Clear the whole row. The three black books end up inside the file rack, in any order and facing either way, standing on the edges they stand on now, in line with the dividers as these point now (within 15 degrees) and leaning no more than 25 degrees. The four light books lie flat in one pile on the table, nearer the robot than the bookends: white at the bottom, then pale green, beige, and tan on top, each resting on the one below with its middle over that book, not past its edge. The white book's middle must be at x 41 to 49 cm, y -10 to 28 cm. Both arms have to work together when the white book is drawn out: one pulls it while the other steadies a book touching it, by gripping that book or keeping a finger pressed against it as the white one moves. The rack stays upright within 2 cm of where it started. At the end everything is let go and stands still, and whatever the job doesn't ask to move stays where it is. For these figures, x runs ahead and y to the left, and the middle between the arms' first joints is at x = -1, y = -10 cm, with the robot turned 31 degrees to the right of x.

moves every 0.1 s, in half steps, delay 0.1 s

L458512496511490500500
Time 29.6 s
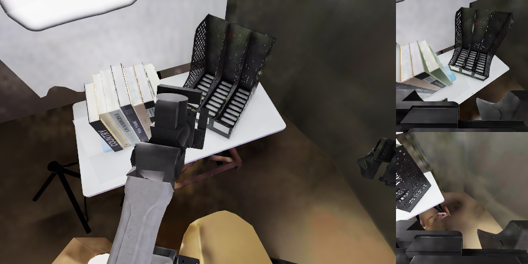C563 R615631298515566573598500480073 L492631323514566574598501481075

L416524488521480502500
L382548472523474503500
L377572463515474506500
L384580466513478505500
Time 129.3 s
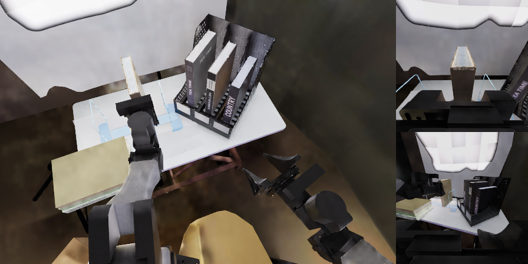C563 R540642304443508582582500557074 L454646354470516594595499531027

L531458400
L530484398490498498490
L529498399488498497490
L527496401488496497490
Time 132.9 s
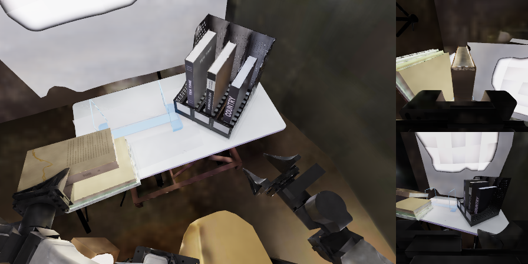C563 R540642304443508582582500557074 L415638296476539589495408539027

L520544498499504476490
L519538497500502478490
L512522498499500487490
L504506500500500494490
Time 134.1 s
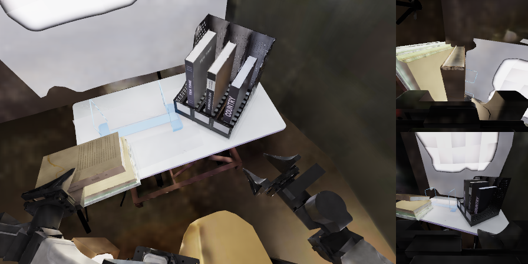C563 R540642304443508582582500557074 L418644296483540590486409538072

L498530499
L498530499
L498530499
L496528498
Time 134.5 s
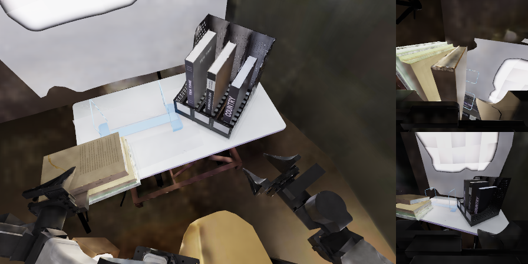C563 R540642304443508582582500557074 L418647296482540590486408538074

L506522474
L514516452
L523514436496500505500
L526506433496504514500
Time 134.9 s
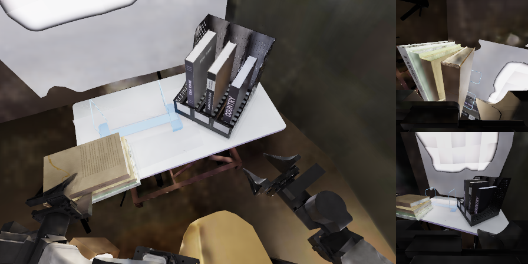C563 R540642304443508582582500557074 L420651289483542589476411538074

L526478437497508529500
L522458442496512542500
L509416458492516560500
L494382469489518573500
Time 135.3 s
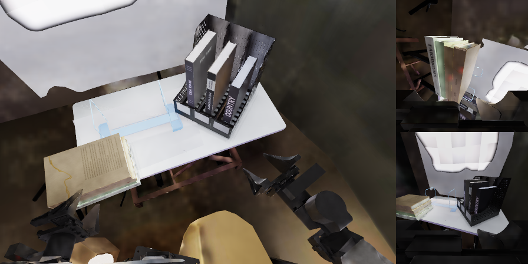C563 R540642304443508582582500557074 L426647280485542590476410538074

L485408483490514565500
L485452489491510548500
L492490492492504525500
L492498494491502516500
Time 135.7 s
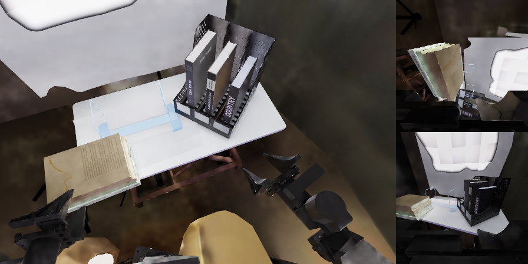C563 R540642304443508582582500557074 L426635278481539590499408539074

L492498494492500514500
L492498494493500512500
L491496496493500510500
L493496497494500508500
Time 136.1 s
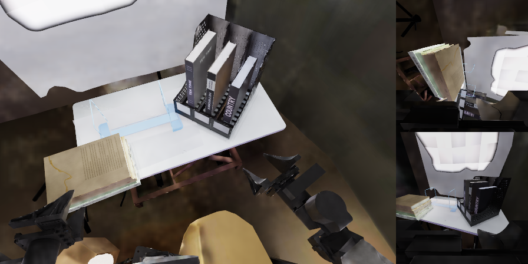C563 R540642304443508582582500557074 L425635278480539590503408540074

L494498498496498505500
hold
hold
hold
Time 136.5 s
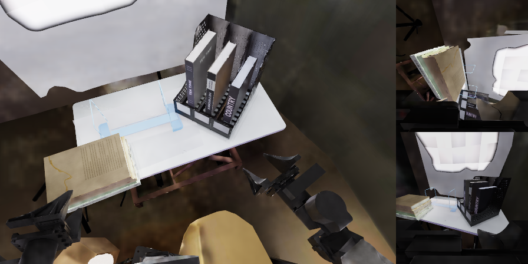C563 R540642304443508582582500557074 L424635277479540589504409542074

hold
hold
hold
hold
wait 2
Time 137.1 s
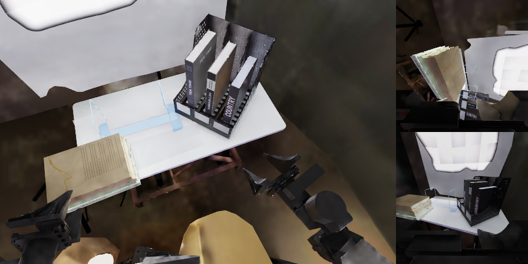C563 R540642304443508582582500557074 L424635277478540589504409542074

hold
hold
hold
hold
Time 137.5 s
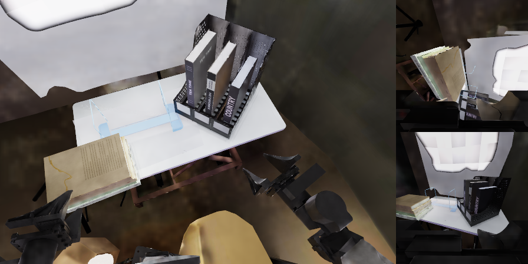C563 R540642304443508582582500557074 L424635277478540589504409542074

hold
hold
hold
hold
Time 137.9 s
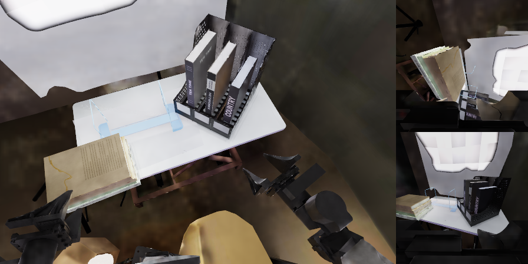C563 R540642304443508582582500557074 L424635277478540589504409542074

done
